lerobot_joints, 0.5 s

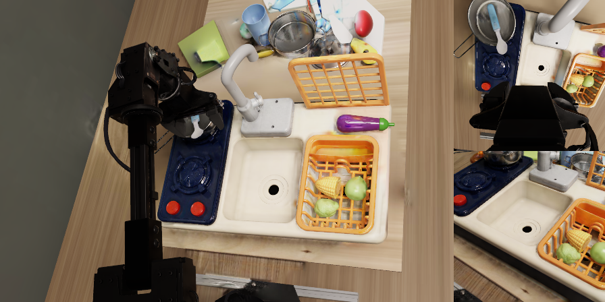R joints 13 -2 -4 0 99 1, 270 62 168, -3 -2 -100, 20 -98 2, 55. Camera 4 -250 700, 35 41 -84, 17 -91 -37
{"j1.pos": 12.9, "j2.pos": -2.3, "j3.pos": -3.7, "j4.pos": -0.1, "j5.pos": 98.8, "j6.pos": 0.9, "grip.pos": 98}

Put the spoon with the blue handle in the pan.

{"j1.pos": 7.4, "j2.pos": -7.4, "j3.pos": -2.8, "j4.pos": 0.2, "j5.pos": 101.0, "j6.pos": -1.0, "grip.pos": 99}
